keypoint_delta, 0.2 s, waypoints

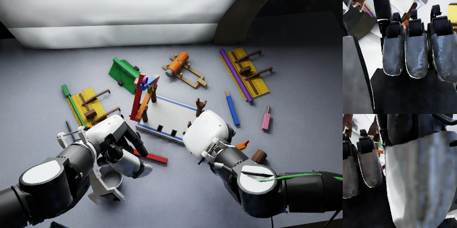R 105 652 173, 12 99 -8, 47 -13 -87, 18, tips 23 95 79, 27 54 85, 23 74 8, 40 72 -2, 58 70 -13. L -55 595 149, 91 41 1, -23 50 84, 32, tips 35 -100 70, 36 -47 77, 15 -76 6, 30 -74 -6, 46 -72 -18. Camera 744, 0 92 40, 100 0 0

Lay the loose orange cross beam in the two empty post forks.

R521474538463493443441494473t500500500 L502483481506462537511456555t500499500i500501500
